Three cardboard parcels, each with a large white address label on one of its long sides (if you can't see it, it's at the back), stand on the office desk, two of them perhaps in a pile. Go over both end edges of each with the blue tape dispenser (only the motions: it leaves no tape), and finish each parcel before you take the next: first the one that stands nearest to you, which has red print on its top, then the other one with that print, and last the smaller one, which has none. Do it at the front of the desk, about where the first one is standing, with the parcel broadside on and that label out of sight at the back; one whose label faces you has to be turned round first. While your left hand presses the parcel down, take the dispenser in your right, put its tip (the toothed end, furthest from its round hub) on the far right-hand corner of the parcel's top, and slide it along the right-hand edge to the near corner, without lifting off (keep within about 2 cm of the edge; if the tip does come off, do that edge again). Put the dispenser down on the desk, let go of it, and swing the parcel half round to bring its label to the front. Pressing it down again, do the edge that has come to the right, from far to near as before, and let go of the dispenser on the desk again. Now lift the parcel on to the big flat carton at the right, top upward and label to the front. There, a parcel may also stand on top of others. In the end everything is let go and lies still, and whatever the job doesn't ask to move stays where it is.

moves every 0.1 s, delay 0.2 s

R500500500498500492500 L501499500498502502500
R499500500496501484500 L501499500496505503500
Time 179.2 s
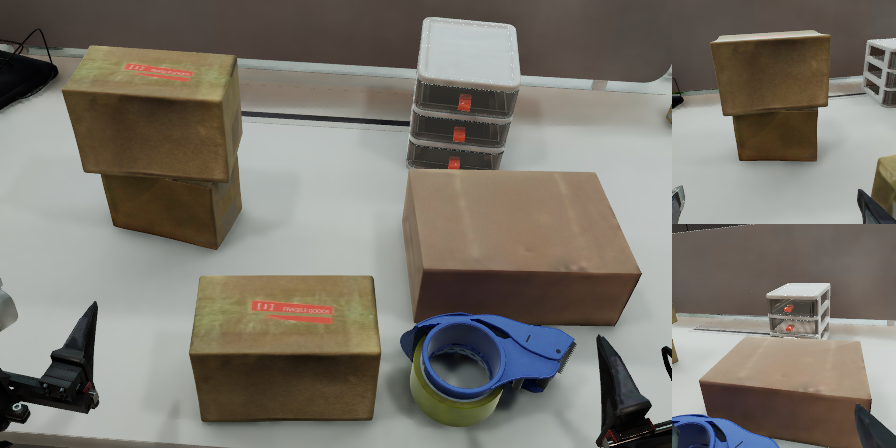C543 R569609339475496597597492524088 L442614347519501598598503481088

R497499500495500479500 L504497500496508504500
R497500501495500477500 L508497499496509504500
R497502501495500477500 L509497499496509504500
R497502501495499477500 L508496500496508504500
R496503502495498478492 L509496501496508505494
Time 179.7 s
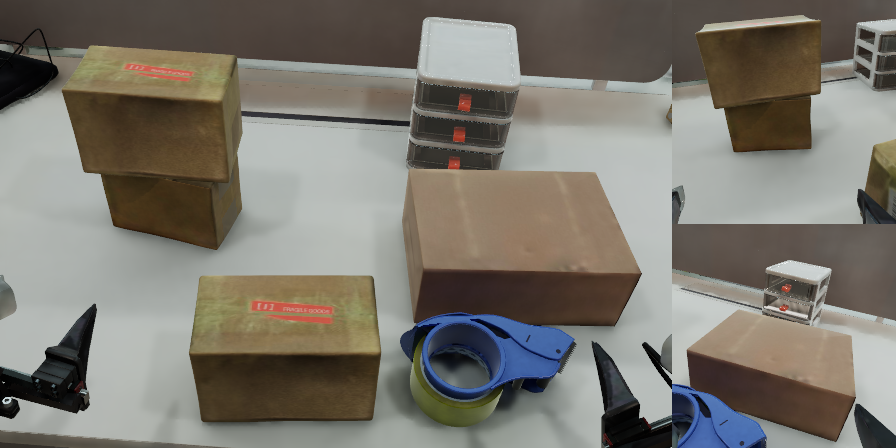C543 R567609339475511596591468527088 L443614347527509596596506472088

R495503502495497478492 L510496501496508505494
R493503502495497478490 L511497500496508504494
R493502502496497478494 L511497500496508504500
R493503503496496478492 L512497501496508505495
R493503503495495478494 L512497502496508505500
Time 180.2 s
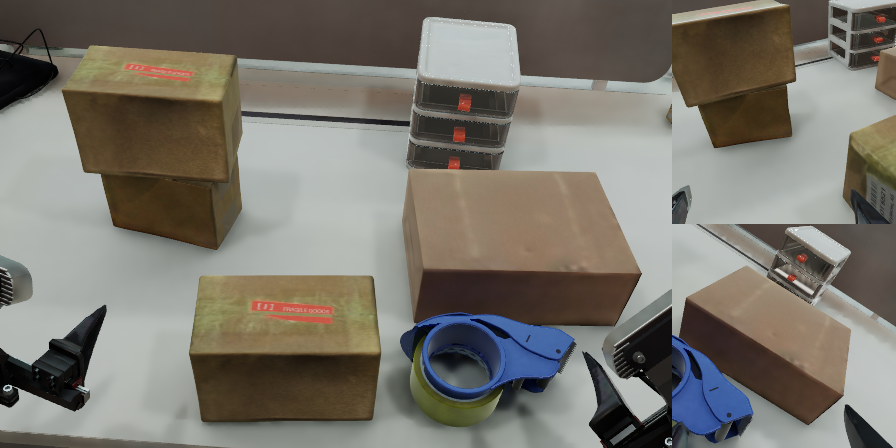C543 R564611340477529593573442536075 L446614348536518591592510462080

R491503503495494479492 L513498501496507504495
R491504503495493479494 L514497501497507504500
R491505503495493479492 L513498502496507504495
R490504503495492480494 L512497503496507505500
R489504503495492480492 L513498502496507504495
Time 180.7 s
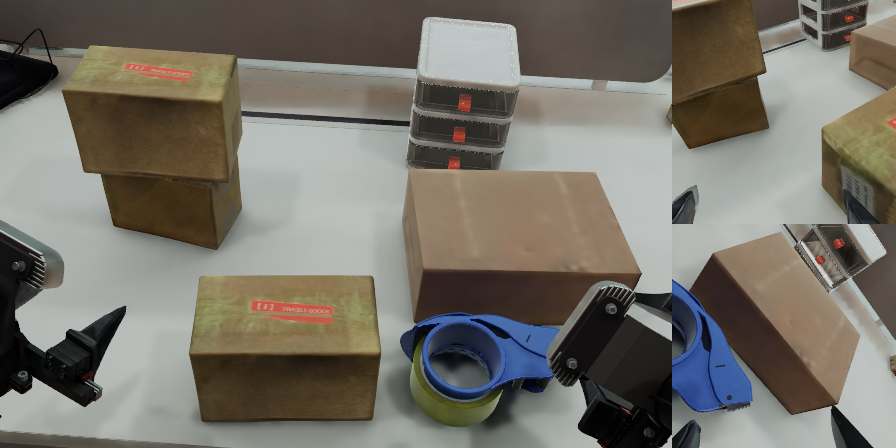C543 R558614342480547586543426551061 L452614349545529585586513450071

R489505503494491480494 L515498501496508504500
R489506503494490481492 L515498502496507504495
R488505503494490481494 L515497502497507504500
R487506503494489482492 L514498503497507504495
R488507503494489482494 L514498503496507505500
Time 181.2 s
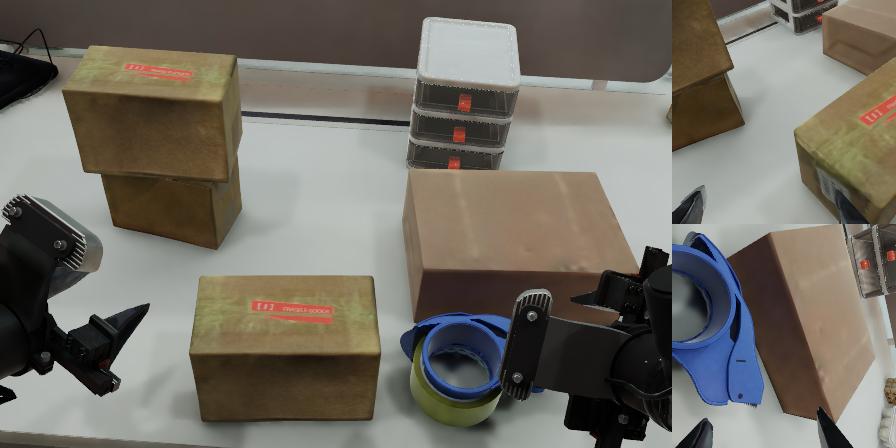C543 R553617344484562577514424564050 L458614350551538577579514441064

R488507502494488482491 L515498502496507505495
R487506502493487483494 L515499502496507504500
R487506503493487483500 L514499502496507504500
R487507502493486483500 L515499502496507504500
R487508502492485484500 L515499502496507504500
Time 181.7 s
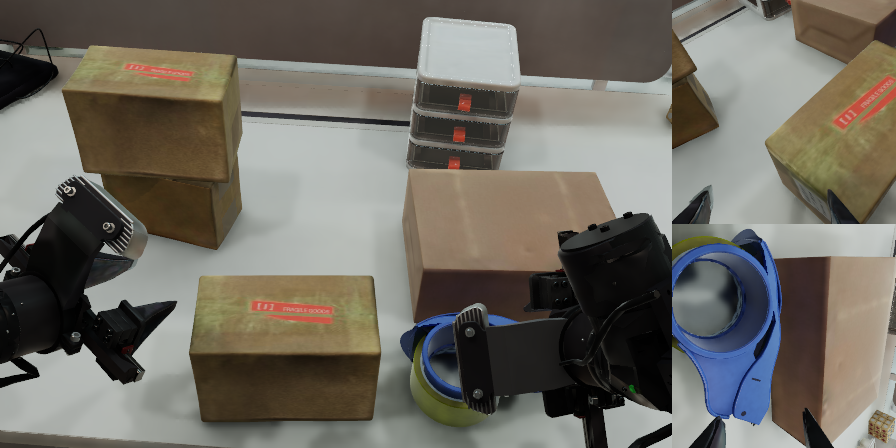C543 R545621346489575565478435573039 L466614351556549567571514431058

R488508502492485485500 L515500502496507504500
R487508501492484485500 L514499502496507504500
R487508500491483486500 L514499502496507504500
R488509500491483486500 L514500501496507504500
R488509500491483487500 L514500501495507504500
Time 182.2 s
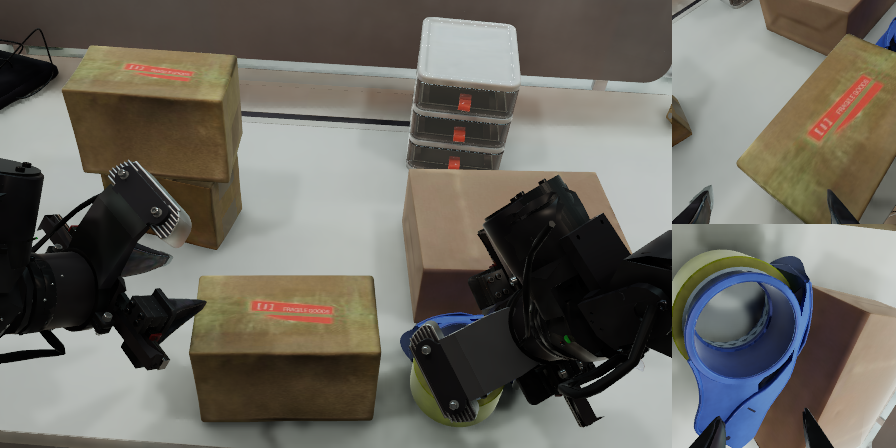C543 R540624348493585553451451572039 L472615353558557558563514424058

R488509499490482487500 L514500501495507504500
R489508499490482488500 L514500501496507504500
R490508498490482488500 L513501500496508504500
R490508498490481489500 L512501500495508503500
R491508498489481489500 L512501499495508503500
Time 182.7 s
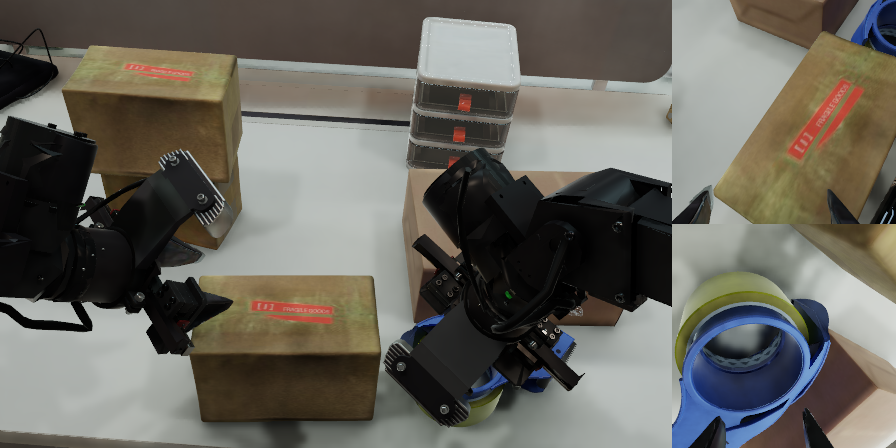C543 R533629350498593537424475560039 L478616354559566547553512416058

R491508497489481490500 L513501498495508503500
R493508497488480491500 L512501498495508503500
R493507496488480491500 L511501498495508503500
R495507496488480492500 L511501497495509503500
R497507496488480492500 L510501497495509503500
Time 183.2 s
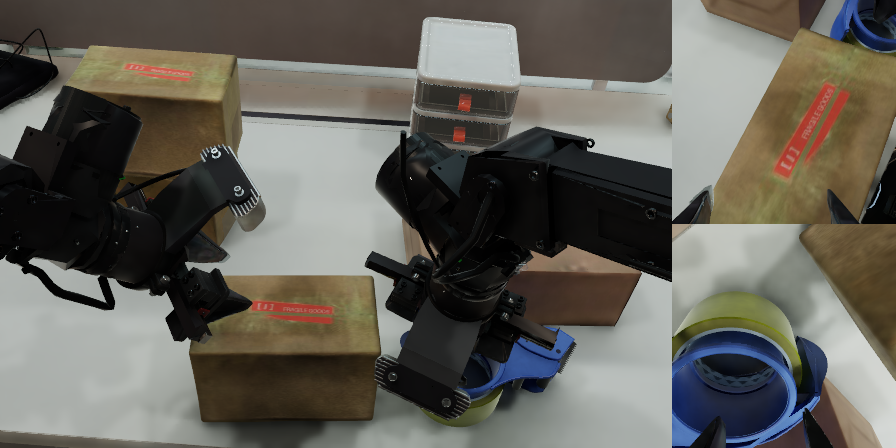C543 R528632351502598521407494537039 L482618355558573535544508410058

R499504495492487495500 L507500496496506502500
R499504495491487495500 L506500496496506502500
R498504496489484495500 L507501497495507502500
R499506495487481495500 L507502497495508502500
R501505494487480495500 L506502495494508503500
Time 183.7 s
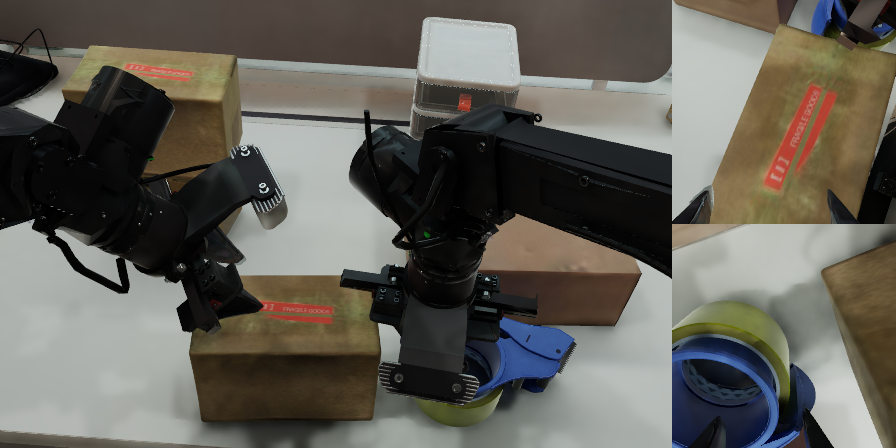C543 R525635352505600508401504514039 L485619356556578525535505407058

R501504493487479496500 L505501495494508503500
R502504493486479496500 L504502495494508503500
R503502493490487497500 L503501494496506501500
R504500493494494498500 L502499494498504499500
R503498494497498499500 L502497496
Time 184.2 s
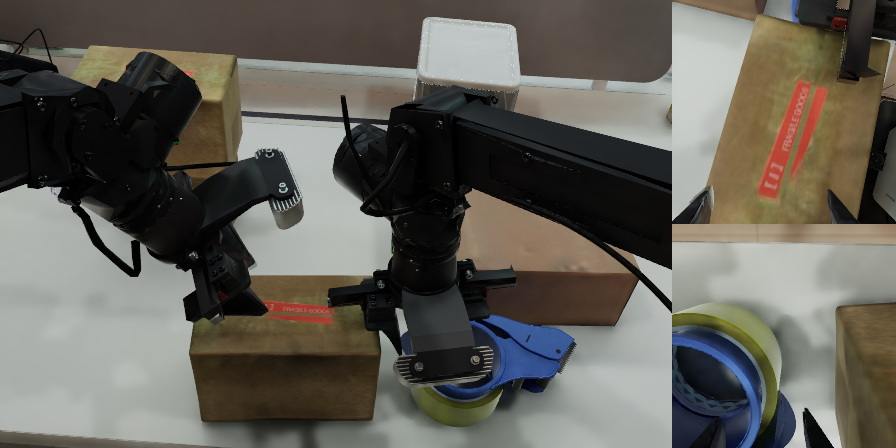C543 R525637351509599494401508488039 L486621355553583515527501404058

R503498495 L502497497
R503499495 L502497497
R502499495 L503497496
R502499496 L502498498
R501499498 L501498499
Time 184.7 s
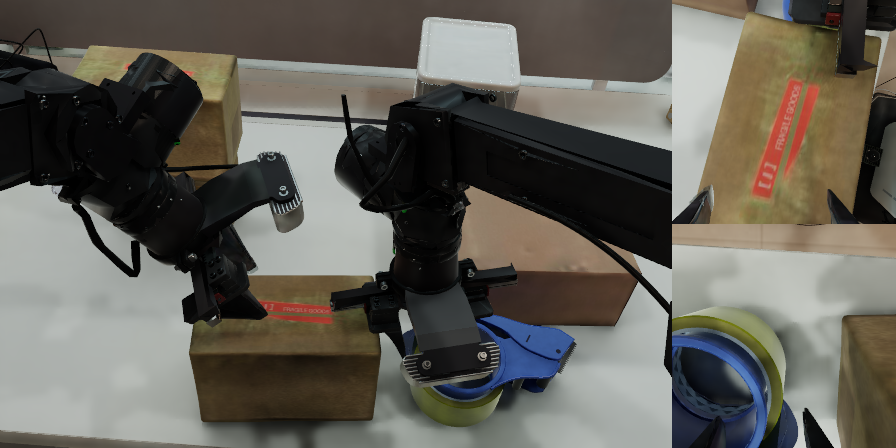C543 R526637351509599493401508487039 L486620355554583514526500403058

hold
hold
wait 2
L513508500
L526515501
L521515502
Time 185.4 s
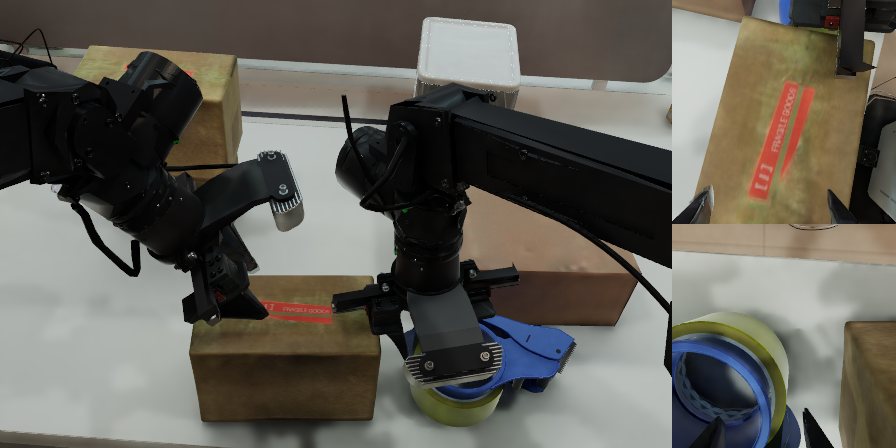C543 R526637350509599492401508487039 L488620354556582513524499403058

L507514504
L500515504
L496518501499498503500
L494518499497498505500
L492519497496498506500
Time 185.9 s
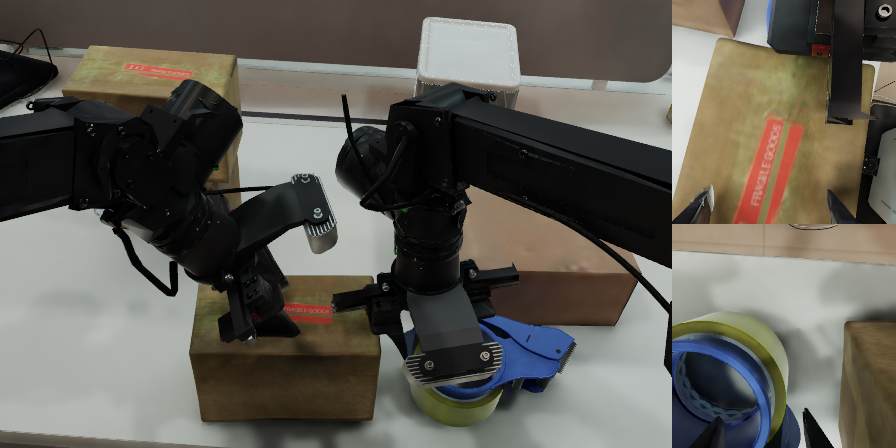C543 R526637350509599492401508487039 L493626354556582513524499403058

L489523495495497508500
L481524494495497509500
L472524492494496510500
L463524490494496510500
L455523490494495511500
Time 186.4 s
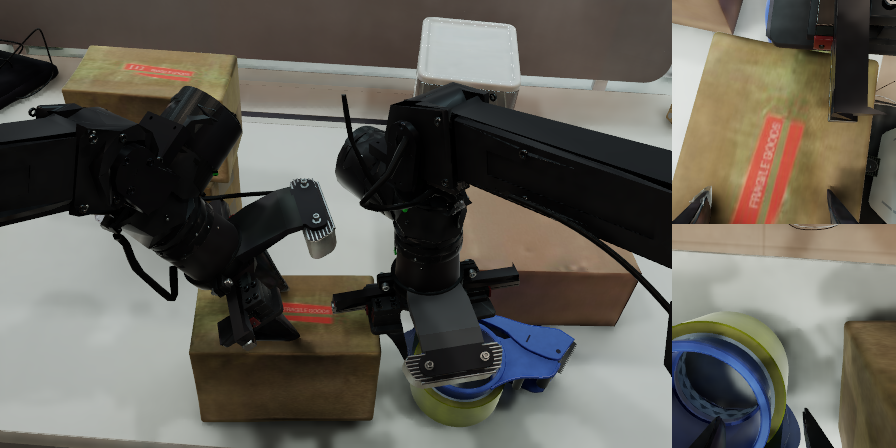C543 R526637350509599492401508487039 L492627353558580512522499403058

L453522489494495512500
L454522488494496512500
L455521487494496512500
L455520488494497512500
L465520489494497511500
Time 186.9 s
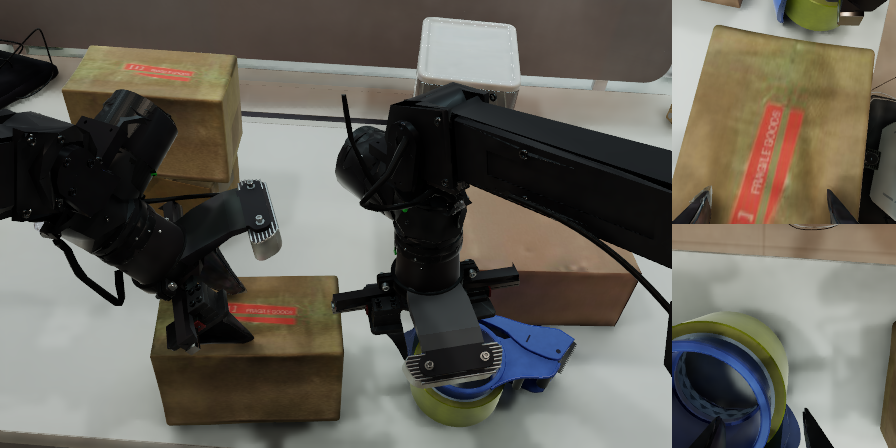C543 R526637350509599492401508487039 L479627352558580513524499403058

L476520490494497511500
L489508496498498507500
L496496500501499503500
L491488501
L487482501
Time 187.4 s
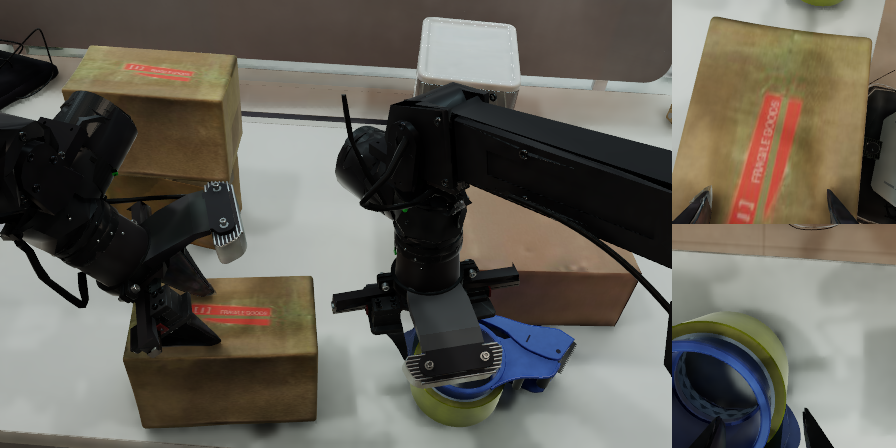C543 R526637350509599492401508487039 L475626352556582513524499403058

L490488501
L497497498
L500501498
L500501499
hold
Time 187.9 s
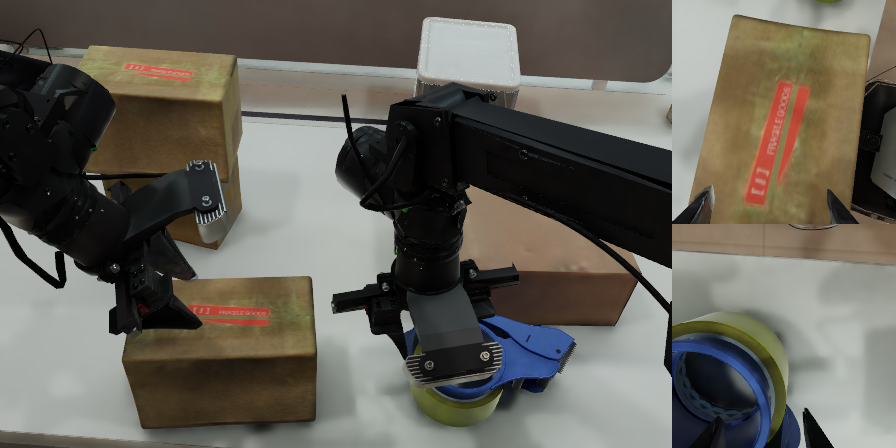C543 R526637350509599492401508487039 L472621352555582514525500403058

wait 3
R500511501 L499505500499498500500
R500522502 L499509501499497500500
R501528502 L499513502
R501529502 L499515503
R501524501 L496516499499498502500
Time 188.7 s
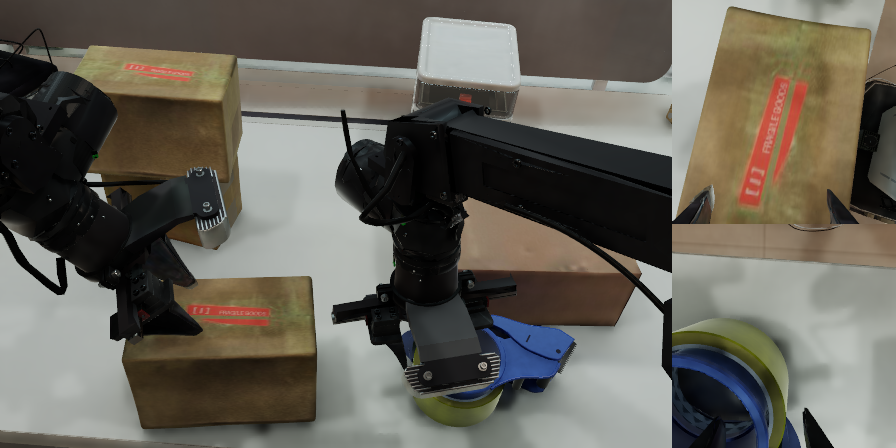C543 R526644350510599491401509486039 L472625352555582513526498403058

R500520501 L494515496497498504500
R500511502501500500462 L491518493494498505500
R500505502501500500462 L488522491492497507500
R500502502501500500478 L489521491493497508500
R501502501500500500480 L489521491493497508500
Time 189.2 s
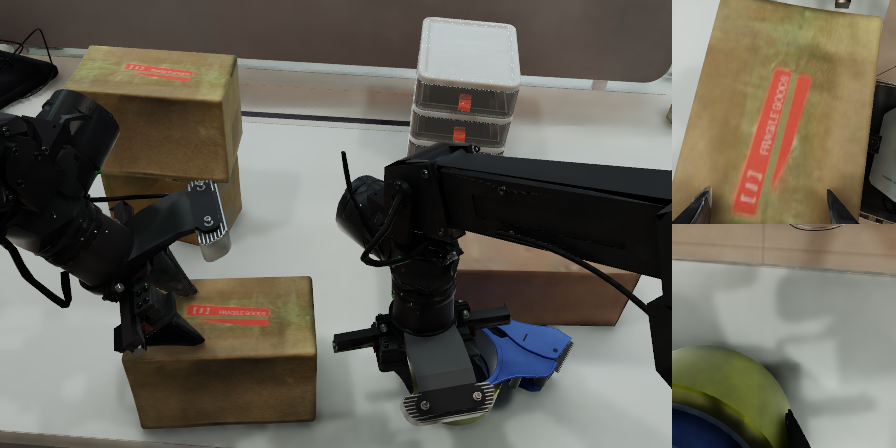C543 R526650349509599491401508486022 L472627352556582513526498403058

R501496501500500500480 L489521491493497508500
R501490501501500500480 L489520491493497508500
R499484501503505505490 L489520491493497508500
R499480501506510510490 L489521491493497508500
R496477504508513514490 L489521491493497508500
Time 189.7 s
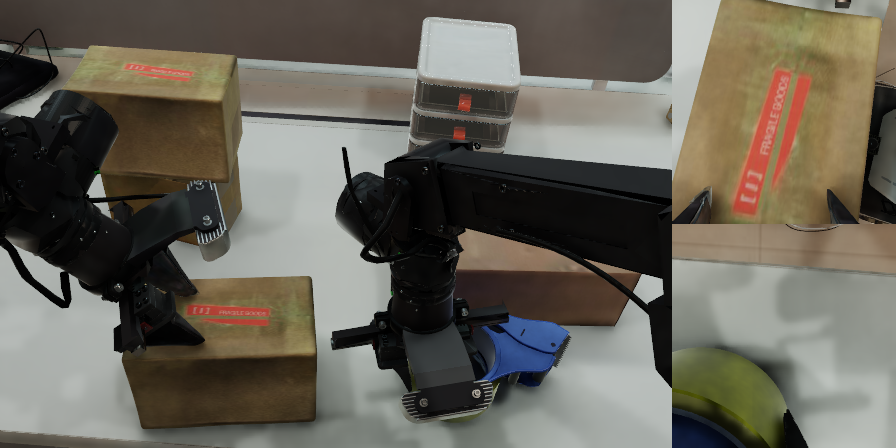C543 R526647349505600493401504489022 L472627352556582513526498403058

R492478507509514515490 L489521491493497508500
R489478508509515516490 L489520491493497508500
R489478509509515516490 L489520491493497508500
R487477510509514516490 L489521491493497508500
R487476511508514516490 L489521491493497508500
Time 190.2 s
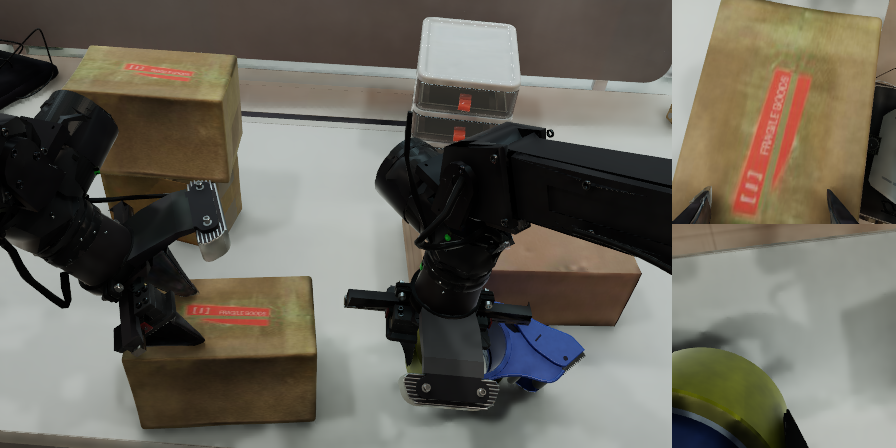C543 R524638351485599506401485508022 L472627352556582514526498403058

R487476511508515517490 L489520491493497508500
R486475512509515517490 L489520491493497508500
R486474513509515517490 L489521491493497508500
R486473514509514518490 L489521491493497508500
R487473513509514518490 L489520491493497508500
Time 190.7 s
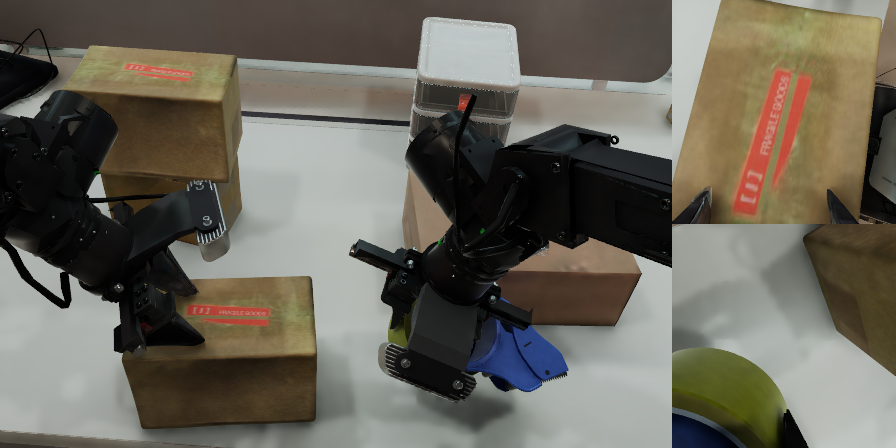C543 R519628355465590525412459526022 L472627352556582514526498403058

R487472513510514518490 L489520491493497508500
R488470514510515518490 L489521491493497508500
R488469514510515518490 L489520491493497508500
R489468515510514518490 L489520491493497508500
R490468515511514518490 L489521491493497508500
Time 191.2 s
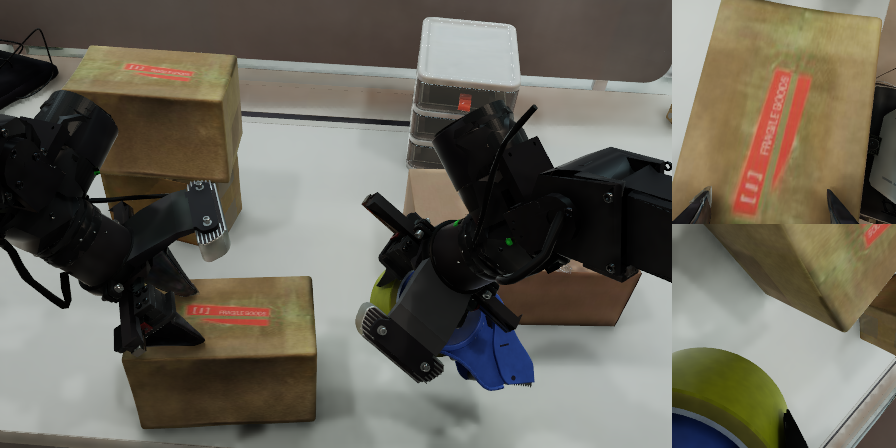C543 R515618359454577545431437537022 L472627352556582514526498403057

R490466514511515519490 L489521491493497508500
R490465514511515519490 L489520491493497508500
R491464514511515519490 L489521491493497508500
R492463514511515519490 L489521491493497508500
R493463514511514520490 L489521491493497508500
